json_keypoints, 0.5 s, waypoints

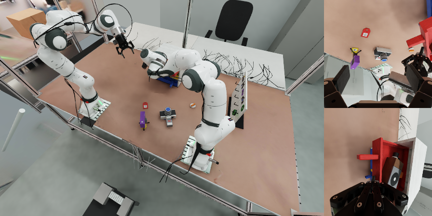R 454 53 245, 57 -5 -82, 82 -5 57, 0. L 377 306 374, -24 -56 -79, 83 -54 13, 88. Camera -466 -403 1069, 53 25 -81, 43 -90 0
{"right": {"points": [385.8, 58.8, 343.7, 445.9, 53.7, 239.5, 462.3, 52.7, 250.9]}, "left": {"points": [405.9, 373.9, 468.5, 421.9, 277.3, 380.7, 332.1, 335.1, 366.8]}}

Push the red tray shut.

{"right": {"points": [459.9, 65.6, 340.8, 520.0, 61.6, 236.5, 536.5, 60.8, 248.0]}, "left": {"points": [405.9, 374.0, 468.5, 421.9, 277.3, 380.7, 332.0, 335.1, 366.9]}}
